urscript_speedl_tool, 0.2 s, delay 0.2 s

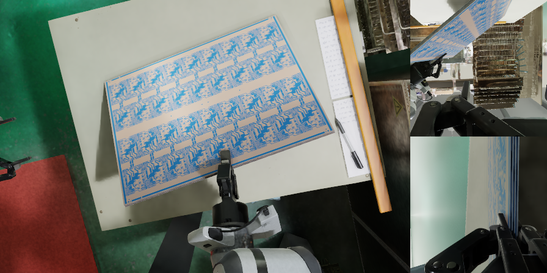R -6 859 -149, -7 56 82, 17 82 -54, 10. L -452 816 -104, 92 23 31, -31 -5 95, 88. Camera 1867, -6 99 -12, 100 6 0

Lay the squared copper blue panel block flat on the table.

speedl(in_tool([0.000, 0.115, 0.004, 0.32, 0.01, 0.07]), a=5) # right
rq_move(255) # right
speedl(in_tool([0.000, 0.000, 0.000, 0.00, 0.00, 0.00]), a=5) # left
rq_move(0) # left
